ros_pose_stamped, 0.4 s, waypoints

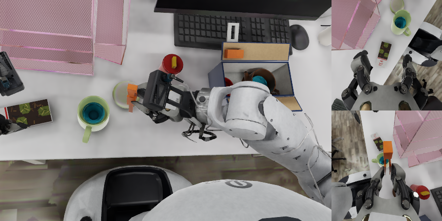R 315 94 210, 22 82 -53, 96 -27 0, 18. L 299 351 193, 29 -50 -82, -87 -50 0, 88. Camera 151 189 851, 20 -24 -95, -4 -97 24
right_pose: {position: {x: 0.3154, y: 0.0938, z: 0.2100}, orientation: {x: -0.697, y: -0.529, z: -0.384, w: 0.295}}
right_gripper: {position: 0.0179}
left_pose: {position: {x: 0.2993, y: 0.3510, z: 0.1925}, orientation: {x: 0.825, y: -0.478, z: 0.262, w: 0.151}}
left_gripper: {position: 0.0878}

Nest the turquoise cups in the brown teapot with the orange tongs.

right_pose: {position: {x: 0.3136, y: 0.0988, z: 0.2089}, orientation: {x: -0.697, y: -0.529, z: -0.385, w: 0.294}}
right_gripper: {position: 0.0158}
left_pose: {position: {x: 0.2992, y: 0.3508, z: 0.1927}, orientation: {x: 0.825, y: -0.478, z: 0.262, w: 0.151}}
left_gripper: {position: 0.0881}
